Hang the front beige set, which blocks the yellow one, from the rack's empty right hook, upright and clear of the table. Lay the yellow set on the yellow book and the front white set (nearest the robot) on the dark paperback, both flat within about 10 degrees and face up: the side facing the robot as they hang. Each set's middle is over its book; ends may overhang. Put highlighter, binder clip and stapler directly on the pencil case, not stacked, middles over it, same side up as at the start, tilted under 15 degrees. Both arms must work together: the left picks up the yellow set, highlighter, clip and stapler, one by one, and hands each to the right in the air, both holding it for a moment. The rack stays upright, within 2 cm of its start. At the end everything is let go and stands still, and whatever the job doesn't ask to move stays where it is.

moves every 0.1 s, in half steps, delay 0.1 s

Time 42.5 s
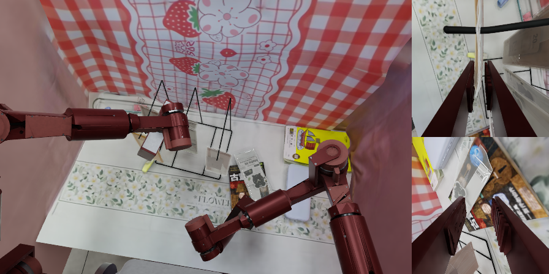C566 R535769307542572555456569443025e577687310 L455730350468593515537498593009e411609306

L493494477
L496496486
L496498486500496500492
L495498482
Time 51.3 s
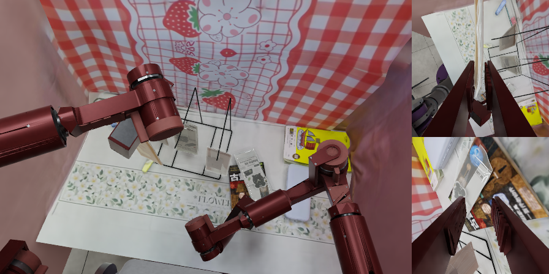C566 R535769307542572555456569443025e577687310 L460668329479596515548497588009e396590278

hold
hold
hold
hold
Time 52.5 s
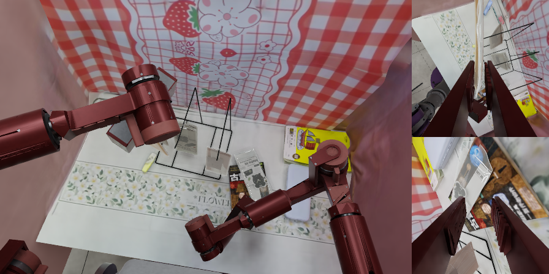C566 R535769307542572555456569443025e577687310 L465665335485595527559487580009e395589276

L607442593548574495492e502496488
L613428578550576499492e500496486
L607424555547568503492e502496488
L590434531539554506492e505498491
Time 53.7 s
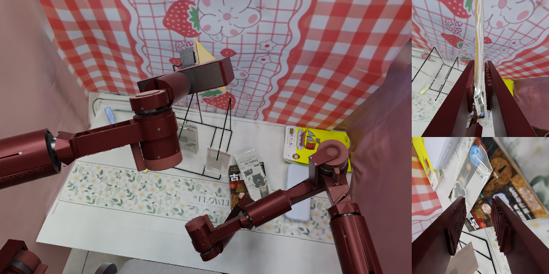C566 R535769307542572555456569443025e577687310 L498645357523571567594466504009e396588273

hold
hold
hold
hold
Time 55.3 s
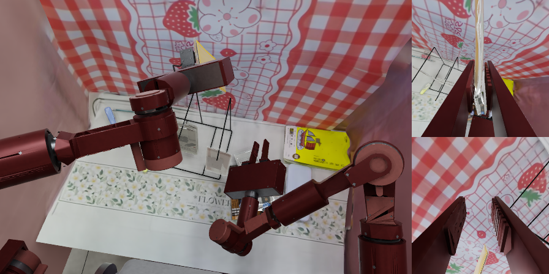C566 R541712342525516595425566509025e580638300 L498645357523570567594466504009e396588273

hold
hold
hold
hold
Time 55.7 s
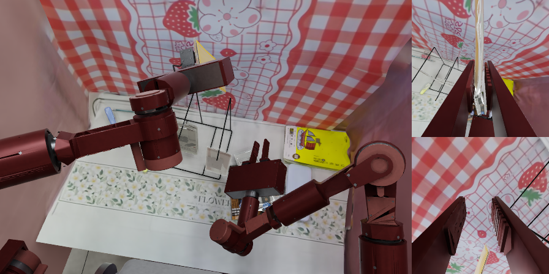C566 R541712342525516596425566509025e580637299 L498645357523571567594466504009e396588273

hold
hold
hold
hold
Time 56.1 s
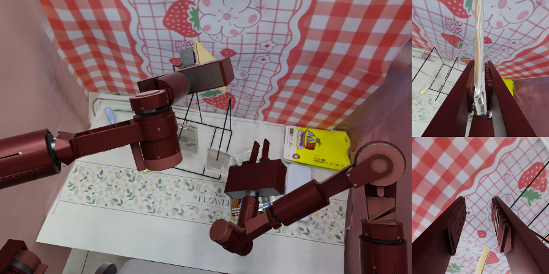C566 R541712342525516596425566509025e580637299 L498645357523571567594466504009e396588273

R485482510507496505500e491488493
R451434536525486519500e476454473
R412376558543472532500e460418447
R385338558550460535500e451402426
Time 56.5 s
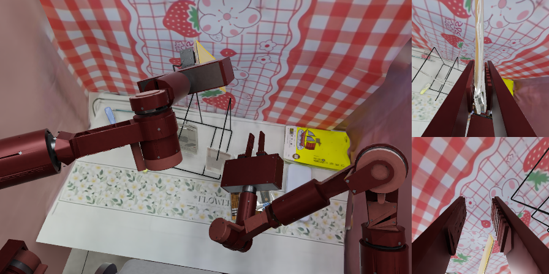C566 R534702348516505599418556511025e577630295 L498645357523571567594466504009e396588273

R375326541549456531500e447402415
R391352518538460523500e452424422
R430404504524474513500e470452446
R474464500509490503500e487484480
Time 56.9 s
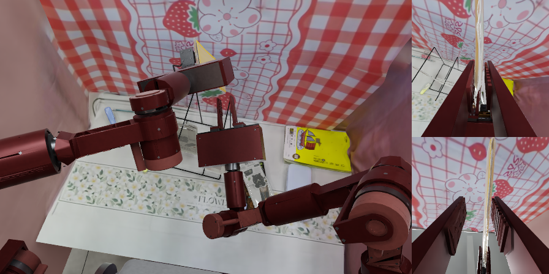C566 R510670355489475596406535499025e567613280 L498645357523571567594466504009e396588273

R496494499
hold
hold
hold
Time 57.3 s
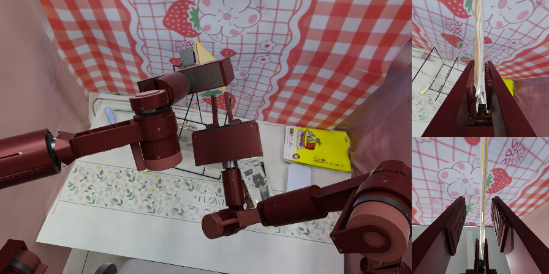C566 R508667355487473595406534497025e566611278 L498645357523571567594466504009e396588273

hold
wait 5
R495498509500500500505
R490498516500500500505
R492498515e522520527
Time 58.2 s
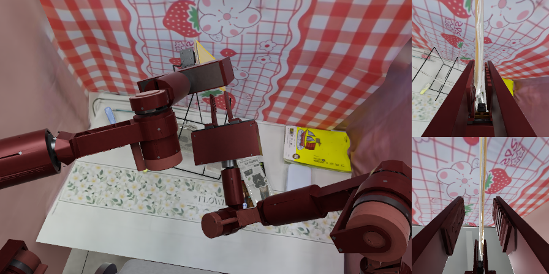C566 R508667356487473595406534497029e566611278 L498645357523571567594466504009e396588273

R496498513e533524531
R500498514
R498498512
R498496510e521516517
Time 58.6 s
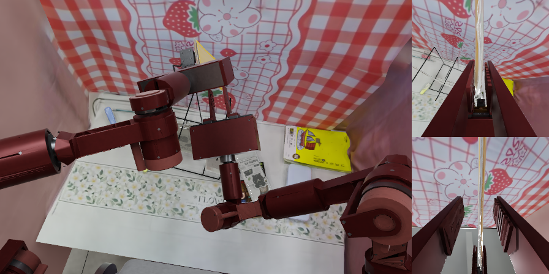C566 R507667359487473595406535497030e571614282 L498645357523571567594466504009e396588273

R499496510e526520522
R501498510
R499498508
R497498509
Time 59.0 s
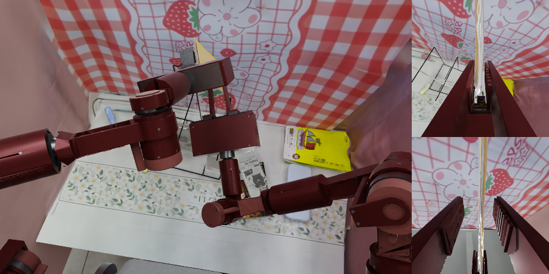C566 R506666361487473595406535497030e574617285 L498645357523571567594466504009e396588273

R499498506e518516515
R499498506e521520519
R501500506
R501498504
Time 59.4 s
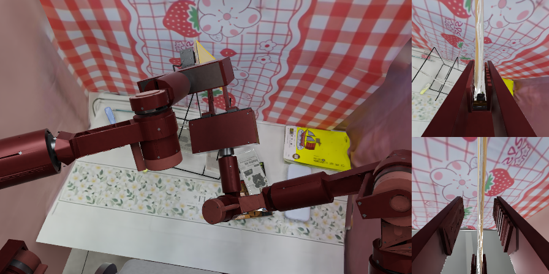C566 R506666363487473595406535497030e577619287 L498645357523571567594466504009e396588273

R499498504
R499500504e512514512
R499498504e514516514
R501498506
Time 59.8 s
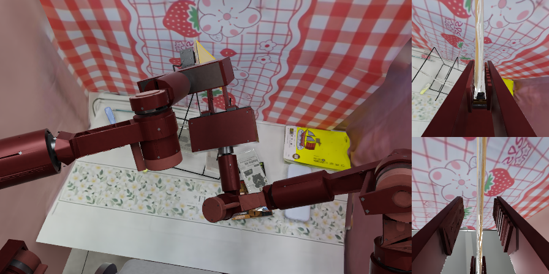C566 R506666364486473595406535497030e578620288 L498645357523571567594466504009e396588273

R501500504
R499500504
R499498504
R501498504e509512509
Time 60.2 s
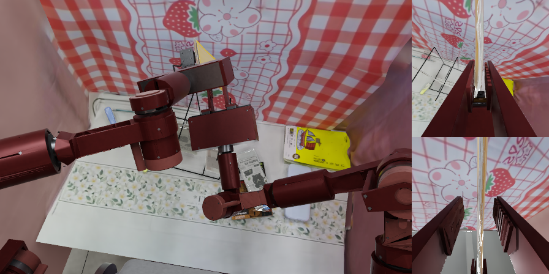C566 R506665365487473595406535497030e579621289 L498645357523571567594466504009e396588273

R499498504e512514510
R499500506
hold
R500500500500500500470
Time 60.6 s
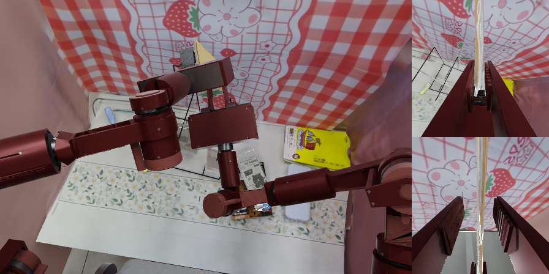C566 R506665365487473595406535497030e581622290 L498645357523571567594466504009e396588273

R502500500500500500470
R502500500500500500492
R500500500500500500493
R500500500500500500492
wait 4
L500500500500500500516
L500502500500500500516
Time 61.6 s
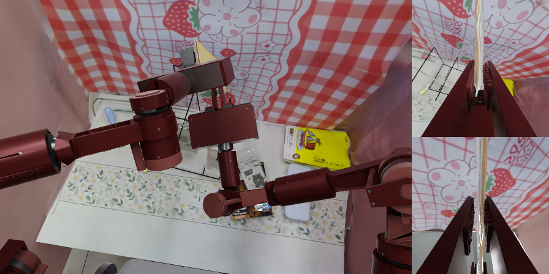C566 R506665366487473595406535497009e581622290 L498645357523570567594466504013e396588273

L500500500500500500506
hold
hold
hold
L499492492500500500524
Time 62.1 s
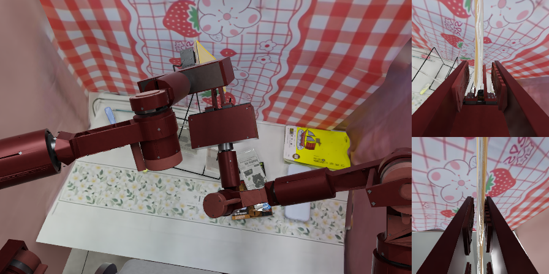C566 R506665366487473595406535497009e581622290 L498645357523570567594466504024e396588272

L496484484500500500524
L493482483500500500506e504490461
L494484485e507488454
L497488490
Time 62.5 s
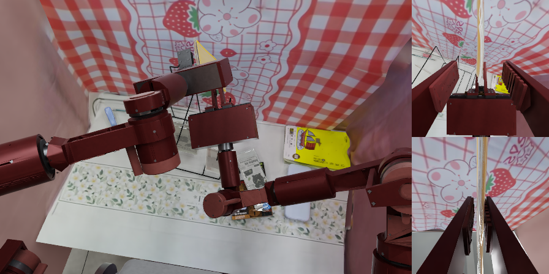C566 R506665366487473595406535497009e581622290 L497643354523571567594466504048e396587269

Re507510507 L497488490
Re507512509 L496488488
L497488490e507494469
L497490490e511494462
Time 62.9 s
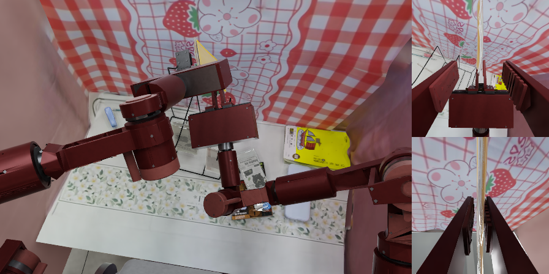C566 R506665366487473595406535497009e582623290 L497640351523571567594466504048e396586265

L497488490
L497490492
L497492492
L497492492e507496477
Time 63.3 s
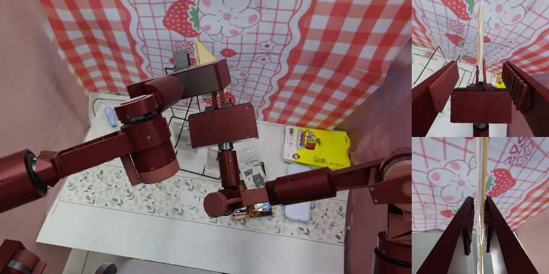C566 R506665366487473595406535497009e582623291 L496638350523571567594466504048e396585260

L499492494e508496473
Re505510507 L499492494
Re507510507 L497494494
L497494496
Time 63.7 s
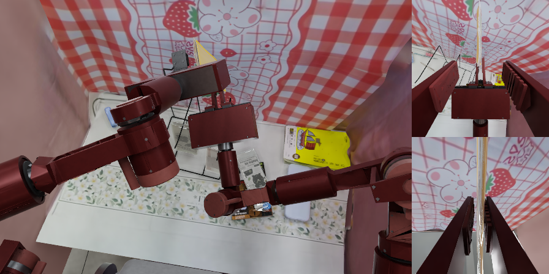C566 R506665366486473595406535496009e583624291 L496636348523571567594466504048e397585256

L499496496
L499496496e507498481
R499490496 L497490490e506498475
R501480494 L494482485
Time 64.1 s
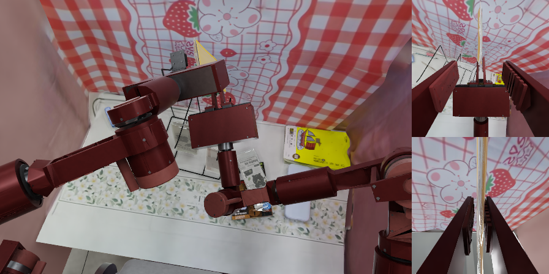C566 R506665366486473595406535496009e583624291 L495635347523571567594466504048e397585254

R502486498 L497488490
R500496500
hold
hold
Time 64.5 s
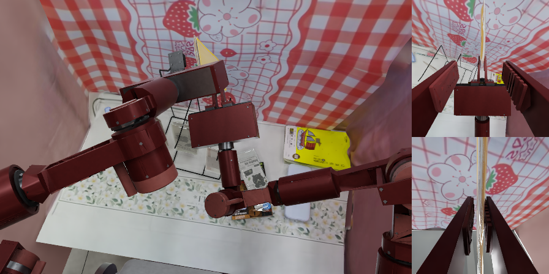C566 R506663365487473595406534497009e584623290 L494634346523571567594466504048e397584252

R502504502e500502502
R510514502497500507492e501504504
R521528505492500513492e503504504
R531544507488502516492e507506505
R542556508485504520492e509508507
R550566509482504527492e511510506
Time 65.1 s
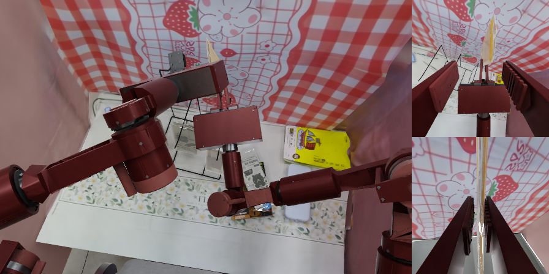C566 R511670366490478597403524495009e585624291 L494634346523571567594466504048e397584252

R560574507480506529492e513510506
R567580504480508531492e513510506
R573584499481510535492e513512508
R578586494481512537492e515512508
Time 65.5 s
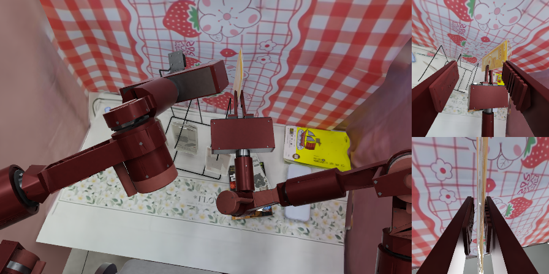C566 R522684367497489599400502497009e587626292 L494634346523571567594466504048e397584252

R581588490481514537492e515512508
R585586485481516537492e515512506
R586582481483518537492e515512506
R586578477487520536492e513514508
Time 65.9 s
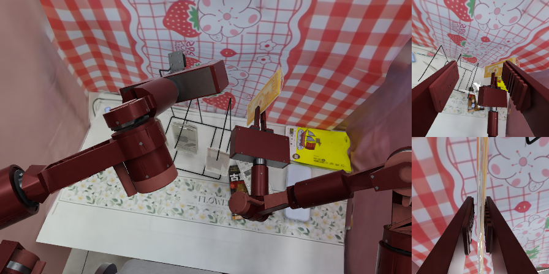C566 R542705365510506599406469511009e590629294 L494634346523571567594466504048e397584252

R581574474489522534492e511514508
R579568472490522530492e511514506
R573558471492520527492e513510504
R564550470494518525492e511508504
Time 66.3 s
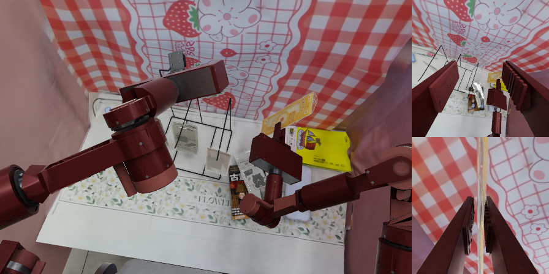C566 R560720359523518596420448529009e593632295 L494634346523571567594466504048e397584252

R555542474495516521492e509508505
R543532479496514515492e507508503
R532522483498510510492e505508503
R517512489499506506492e502504502
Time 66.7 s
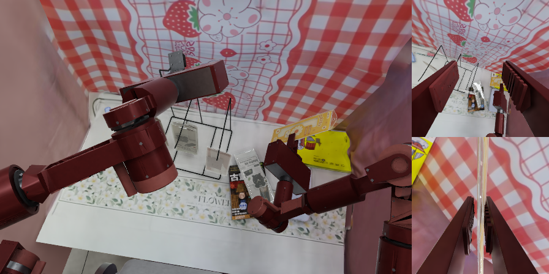C566 R571728354530525592432438539009e595633296 L494634346523571567594466504048e397584252

R506504497e500504502
hold
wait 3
R502506502501500504492e500502502
R505520509499502510492e502502500
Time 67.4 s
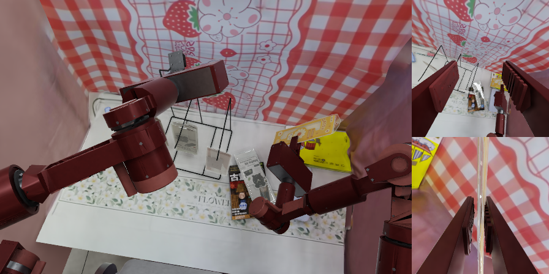C566 R573730353532526591435436541009e595633296 L494634346523571567594466504048e397584252

R511534521497502519492e504498499
R518550528494502529492e507494495
R527558532493506535492e507494495
R533564533491508538492e508494497
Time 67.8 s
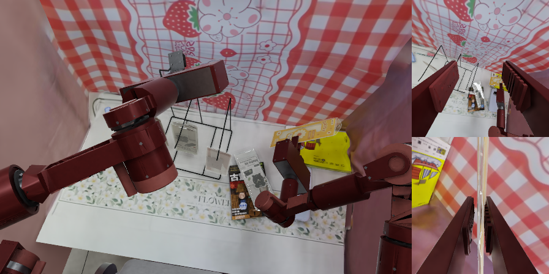C566 R576739357528534590448427544009e596633295 L494634346523571567594466504048e397584252

R540568535492510540492e508494497
R545568532490514542492e508494497
R551564527488516542492e507490495
R550558521488516540492e507490493
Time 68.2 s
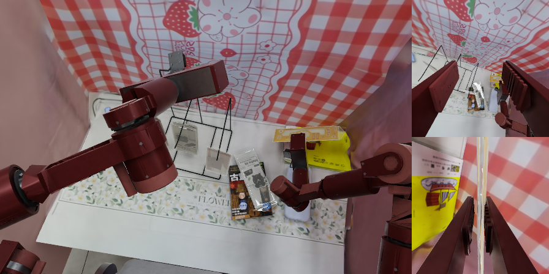C566 R584754364523549584479418553009e598631294 L494634346523571567594466504048e397584252

R551548519489516538492e507492495
R548540513491516532492e505494495
R542532508489514524492e506494497
R531522503493512519492e504496497
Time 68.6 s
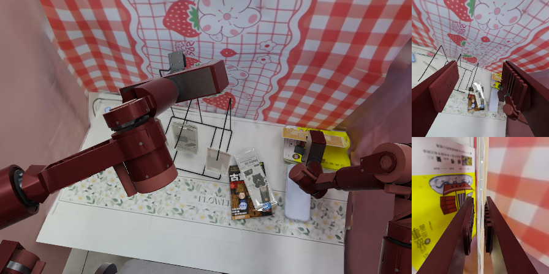C566 R595764368518561577508421560009e599630293 L494634346523571567594466504048e397584252

R516512502496508511492e502498498
R506504501e500498500
hold
hold
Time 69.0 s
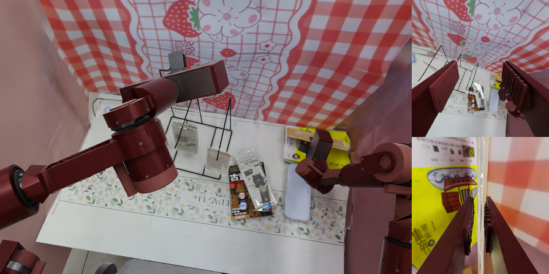C566 R598766368517564575516423562009e600629293 L494634346523571567594466504048e397584252

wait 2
R498510500
R500518500
R500522498
R500522500
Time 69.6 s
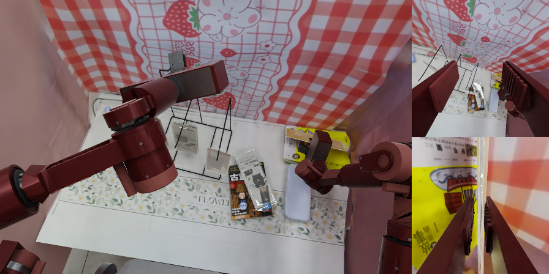C566 R598769368518564574516423562009e600631294 L494634346523571567594466504048e397584252

R500512500500500500532
R500502500500500500532
R500500500500500500516
hold
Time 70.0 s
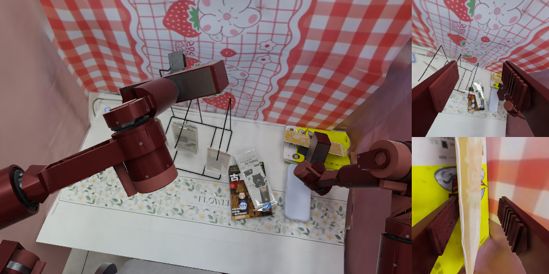C566 R598771368518565574516424562040e600633295 L494634346523571567594466504048e397584252

hold
hold
R499510496488498502500
R497518490476498504500
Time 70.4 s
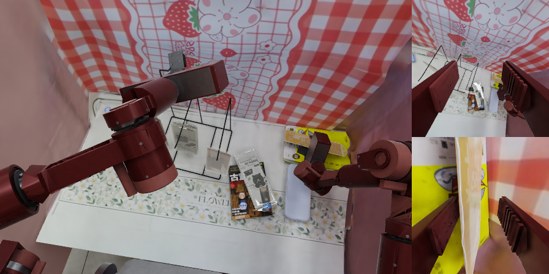C566 R598772368517566573517425564040e600632295 L494634346523571567594466504048e397584252

R498514488478500503500
R496510486482500503500
R495504481490500501500
R495498479
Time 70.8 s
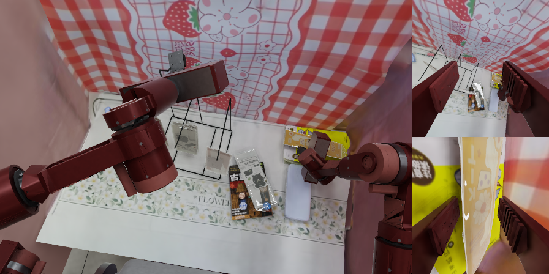C566 R597774365515576563518435574040e594628294 L494634346523571567594466504048e397584252

R496500486
R496500488
R498498484
R498498484
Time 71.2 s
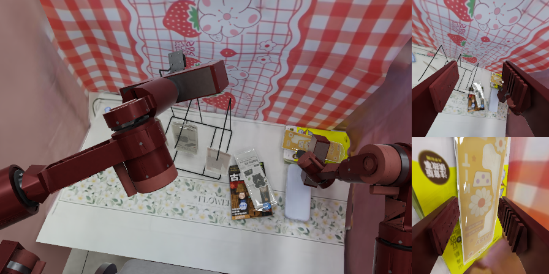C566 R596774361515577563518436574040e594627293 L494634346523571567594466504048e397584252

R496498486500500500508
R496496488500500500508
R499494490
R499496492
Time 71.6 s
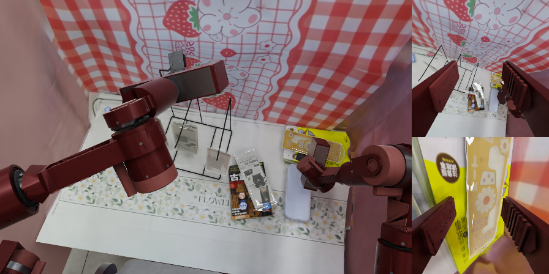C566 R596774359515577562518436575047e594626292 L494634346523571567594466504048e397584252

R497490490
R496482488
R498478486
R498478486
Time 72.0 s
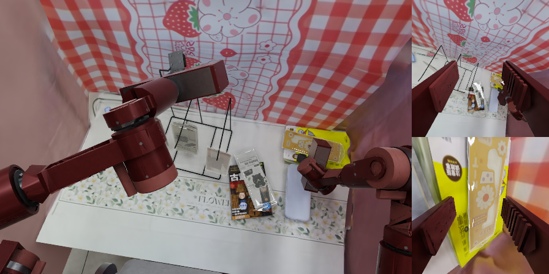C566 R595771356515577563518436574047e594623290 L494634346523571567594466504048e397584252

R499486494
R500496500
hold
hold
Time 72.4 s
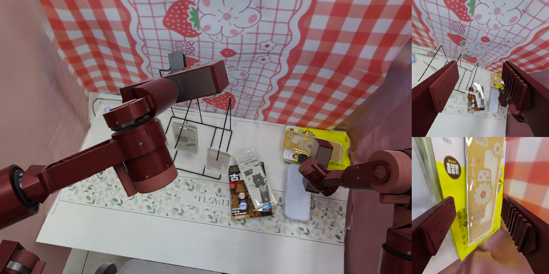C566 R595768355515576563518435574047e594621288 L494634346523571567594466504048e397585254

L493548523499502508500e507502521
L476668568492510527500e519512576
L454800582480524545500e532528633
L468704541486518528500e519522588
L458720502480524527500e518532590
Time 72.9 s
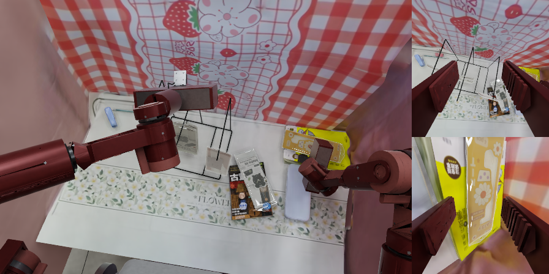C566 R595768355515576563518435574047e594621288 L489671357514579560599486495048e401588270

L439790471471538535500e526548619
L444734450472530526500e522544594
L480590473487512508500e510520537
L497516496
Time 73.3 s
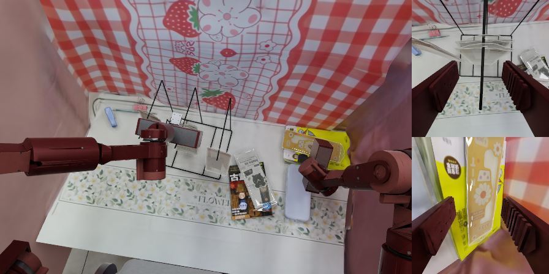C566 R595768355515576563518435574047e594621288 L479717352509590543597502476048e405595287

hold
hold
hold
hold
L503508506500500500480
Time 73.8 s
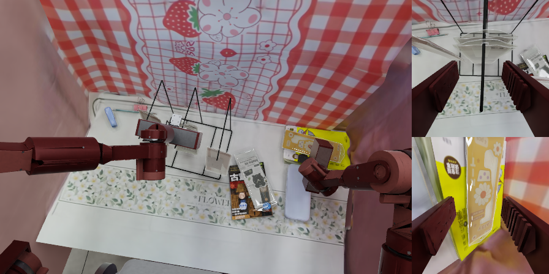C566 R595768355515576563518435574047e594621288 L479718352509590542597502476048e406596288

L506518511500500500480
L508522513500500500493
L508522515
L506512515
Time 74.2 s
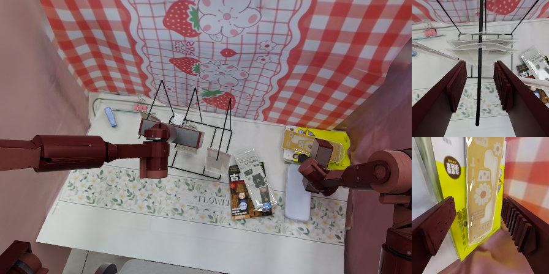C566 R595768355515576563518435574047e594621288 L480720354509590543597502476030e408597289

L506504515
L504500516
L504500516
L505500518
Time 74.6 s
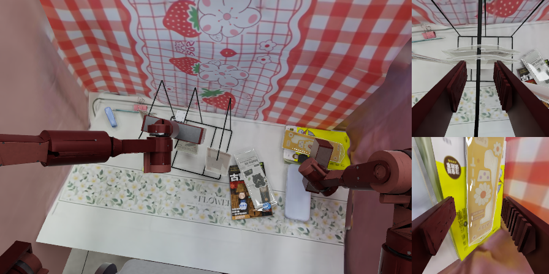C566 R595768355515576563518435574047e594621288 L481722358509590543597502476029e409599292

L505500518
L503490504
L499482494
L497480492
